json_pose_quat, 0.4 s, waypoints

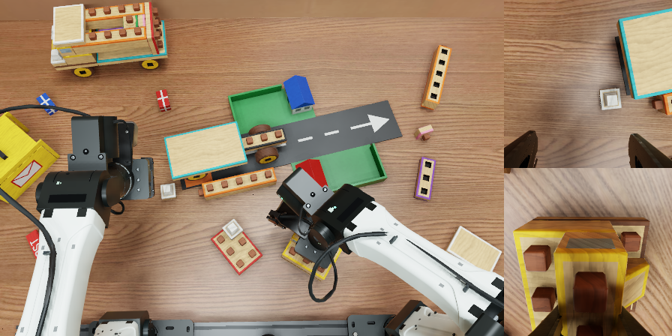R 169 -91 76, 0 1 -100, 84 -54 -1, 31. L 285 251 169, 42 1 -91, 1 -100 0, 60. Camera 31 40 899, 34 -1 -94, -2 -100 0
{"right": {"position": [0.169, -0.091, 0.076], "rotation": [0.006, -0.876, -0.482, -0.001], "gripper": 0.031}, "left": {"position": [0.285, 0.251, 0.169], "rotation": [0.002, -0.977, -0.005, -0.213], "gripper": 0.060}}

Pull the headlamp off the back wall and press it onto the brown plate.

{"right": {"position": [0.194, -0.116, 0.100], "rotation": [0.008, -0.959, -0.283, -0.003], "gripper": 0.000}, "left": {"gripper": 0.061}}
